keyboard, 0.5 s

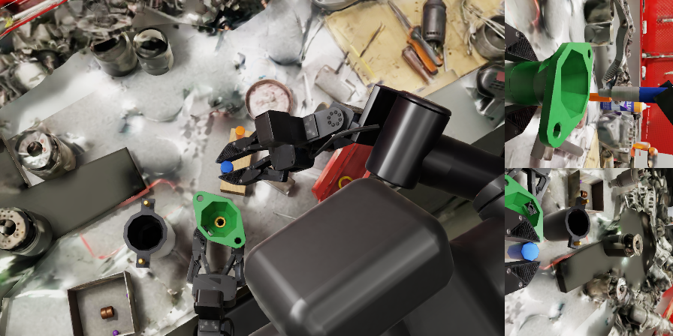R -43 989 221, -76 64 -13, -18 0 98, 23. L -61 1153 148, 6 24 97, 100 0 -6, 50. Camera 1203, 0 98 22, 100 0 0

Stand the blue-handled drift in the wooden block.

R> d5 f44 w15 e1 x7 L> x43
